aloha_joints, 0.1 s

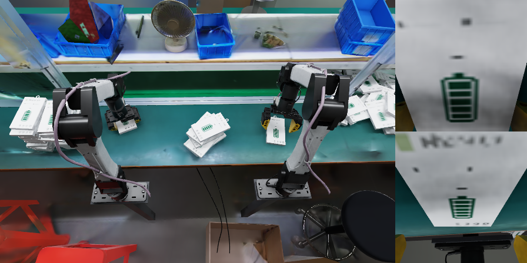R joints -6 115 78 -84 -2 5, 241 -326 52, -50 9 -86, -19 -98 1, 94. L joints 3 103 61 -49 1 -19, 295 323 12, -2 -1 -100, 37 -93 0, 78. Camera -194 40 843, 47 -3 -88, -3 -100 2
[0.047, 1.795, 1.062, -0.862, 0.011, -0.334, 0.83, -0.101, 2.000, 1.367, -1.473, -0.036, 0.086, 1.00]

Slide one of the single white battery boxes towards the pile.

[0.067, 1.763, 1.058, -0.866, 0.006, -0.314, 0.71, -0.101, 2.000, 1.367, -1.473, -0.036, 0.086, 1.00]
